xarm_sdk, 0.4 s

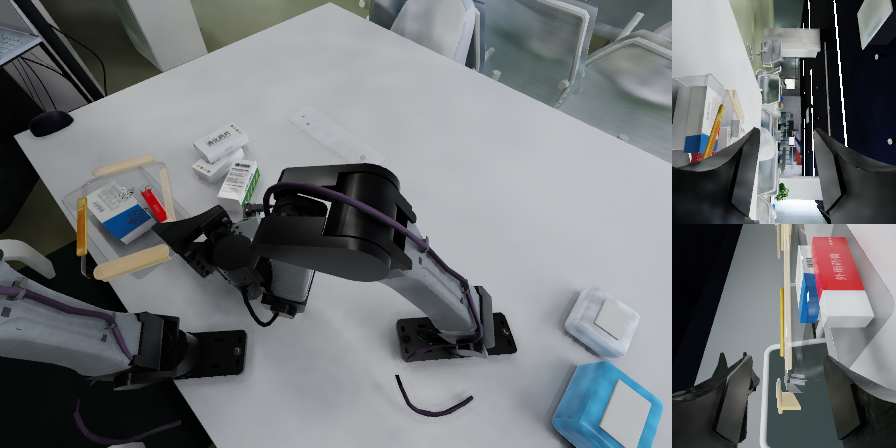R 193 265 84, 68 73 -2, 0 -3 -100, 67. L 133 516 203, 95 30 -1, 0 2 100, 50. Camera -83 -2 552, 52 -6 -85, -7 -100 3
right.set_servo_cartesian([192.7, 264.5, 84.4, -91.3, -0.9, -42.7])
right.set_gripper_position(655)
left.set_servo_cartesian([132.9, 516.2, 203.0, 90.4, 1.0, 107.3])
left.set_gripper_position(485)

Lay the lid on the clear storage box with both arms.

right.set_servo_cartesian([183.9, 254.7, 86.6, -91.5, -1.0, -42.8])
right.set_gripper_position(761)
left.set_servo_cartesian([132.9, 516.1, 203.1, 90.4, 0.9, 107.4])
left.set_gripper_position(489)
